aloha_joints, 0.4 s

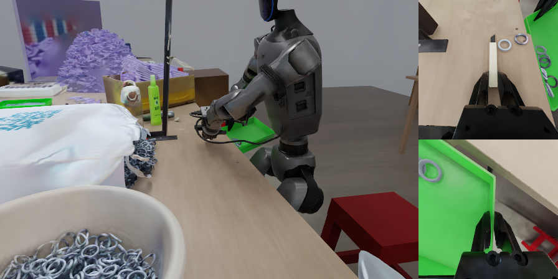R joints 7 -63 36 57 39 -30 44, 64 -396 -19, 26 18 -95, 60 -80 2, 5. L joints -65 -3 -88 31 -51 26 -1, 186 -193 18, 5 -71 -70, -100 -6 0, 14. Camera 328 817 406, -14 -92 -36, -99 15 0
[-1.134, -0.044, -1.537, 0.538, -0.890, 0.452, -0.014, 0.17, 0.114, -1.092, 0.632, 0.998, 0.681, -0.515, 0.764, 0.06]

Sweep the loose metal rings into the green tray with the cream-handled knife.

[-1.167, -0.100, -1.517, 0.669, -0.872, 0.379, -0.106, 0.00, 0.114, -1.092, 0.632, 0.998, 0.681, -0.515, 0.764, 0.00]
